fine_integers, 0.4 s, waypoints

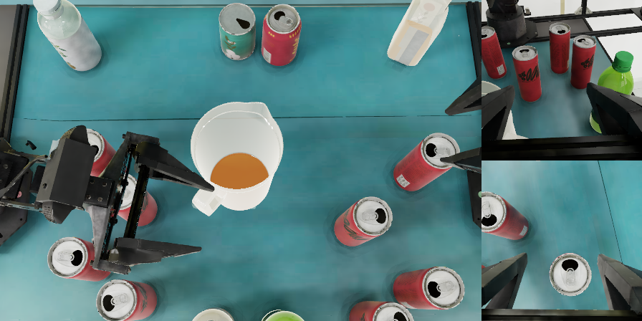R 38 -257 229, 11 56 -82, 98 -20 0, 62. L -74 60 272, -17 -96 -21, -99 17 1, 65. Camera -165 6 807, 28 1 -96, 0 -100 -1
3850,-25702,22947,-20743,-16990,-6493,6244,-7412,5970,27199,12215,-14427,9806,6460

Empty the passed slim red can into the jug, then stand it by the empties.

4150,-27764,17938,-20741,-16606,-7007,6442,-7409,5980,27188,12201,-14424,9823,6460
